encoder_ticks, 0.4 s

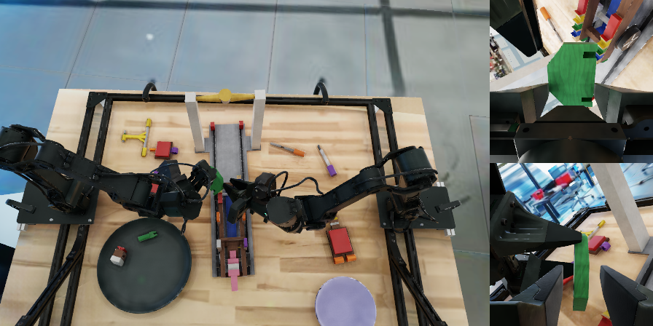R joints 12 111 49 49 46 39, 21 22 150, 56 81 -16, 65 -55 -53, 27. L joints -6 90 49 -10 -48 -114, 47 83 136, 63 -56 -54, -18 57 -80, 53. Camera -307 -1 1037, 40 -1 -92, 1 -100 2
2188,3305,2608,2609,2576,2496,27,1984,3070,2600,1933,1505,746,53

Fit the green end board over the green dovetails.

2177,3331,2637,2598,2573,2510,28,1985,3072,2600,1936,1505,746,12
